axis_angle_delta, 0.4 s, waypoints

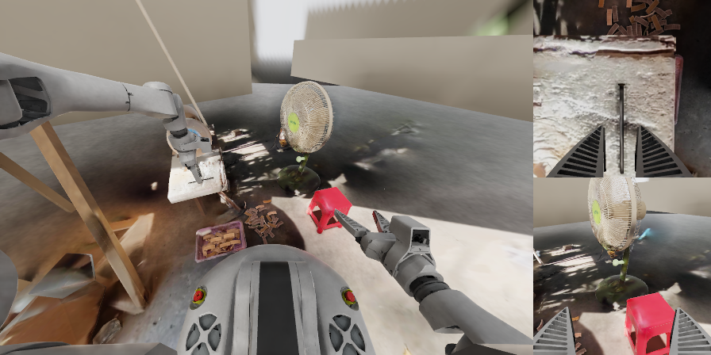R 341 -275 554, 93 -2 -38, -3 -100 -1, 119. L 582 350 495, 8 3 -100, -94 -33 -8, 38. Base. Camera 46 25 979, 75 0 -67, 0 -100 0

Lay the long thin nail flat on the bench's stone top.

right position: 0.0 0.0 0.0
left position: 0.0 0.0 -0.1; gripper: 5.0
base: 0.0 0.0 0.0
